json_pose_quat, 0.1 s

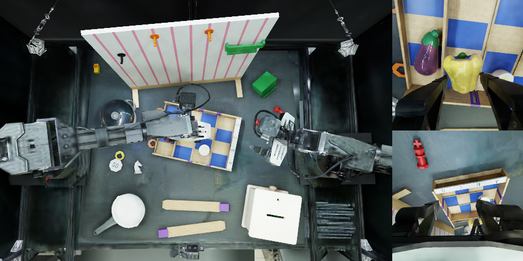R 70 -207 131, 15 54 -83, -92 37 8, 59. L 78 25 79, 0 3 -100, -5 -100 -3, 39. Camera 15 -2 855, 11 -1 -99, 0 -100 1
{"right": {"position": [0.070, -0.207, 0.131], "rotation": [0.219, -0.525, 0.799, 0.194], "gripper": 0.059}, "left": {"position": [0.078, 0.025, 0.079], "rotation": [0.013, -1.000, 0.023, 0.000], "gripper": 0.039}}

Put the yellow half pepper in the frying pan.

{"left": {"position": [0.051, 0.039, 0.096], "rotation": [0.004, -1.000, 0.024, 0.000], "gripper": 0.000}}
